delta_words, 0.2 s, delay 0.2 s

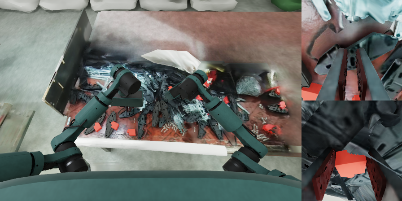R 124 644 428, -17 91 38, -81 9 -58, 29. L -109 646 324, 0 100 1, 100 0 -5, 8. Base. Head 0 60. Camera 684, 0 87 50, 100 0 0

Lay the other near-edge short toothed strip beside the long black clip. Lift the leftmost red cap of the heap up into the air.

R right 0 close 17 L right 5 away 18 tipaway 0 open 14 B500500500
